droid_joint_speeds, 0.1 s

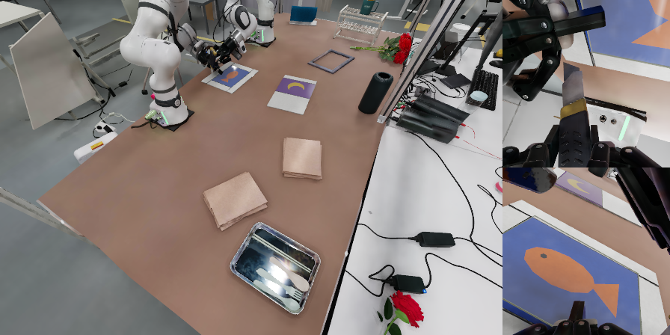R joints 103 44 15 -111 -58 94 130, -25 -55 24, 90 -8 -43, 15 -86 48, 0. L joints -65 24 -21 -132 -145 142 -28, -23 -111 115, -32 -84 -44, 93 -20 -30, 33. Camera 819 -1102 767, -30 51 -80, 87 50 -1

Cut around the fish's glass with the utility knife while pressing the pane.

[0.01, 0.08, -0.01, 0.05, -0.01, 0.00, 0.01, 1.00, 0.02, 0.06, 0.01, 0.02, 0.01, -0.03, 0.04, 1.00]
